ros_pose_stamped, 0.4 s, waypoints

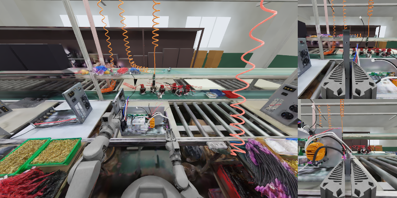R 532 -157 66, 100 3 8, 3 -100 1, 22. L 554 270 266, 99 2 -15, 2 -100 0, 25. Base. Camera 47 24 718, 84 0 -54, 0 -100 0
right_pose: {position: {x: 0.5318, y: -0.1571, z: 0.0657}, orientation: {x: -0.679, y: -0.012, z: -0.734, w: 0.008}}
right_gripper: {position: 0.0222}
left_pose: {position: {x: 0.5544, y: 0.2699, z: 0.2658}, orientation: {x: -0.757, y: -0.008, z: -0.653, w: 0.006}}
left_gripper: {position: 0.0251}
base: {forward: 0.0000, left: 0.0000, turn_left: 0.000}

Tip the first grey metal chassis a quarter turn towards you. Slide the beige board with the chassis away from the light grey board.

right_pose: {position: {x: 0.5320, y: -0.1570, z: 0.0626}, orientation: {x: -0.681, y: -0.012, z: -0.732, w: 0.007}}
right_gripper: {position: 0.0000}
left_pose: {position: {x: 0.5536, y: 0.2718, z: 0.2626}, orientation: {x: -0.760, y: -0.010, z: -0.650, w: 0.007}}
left_gripper: {position: 0.0000}
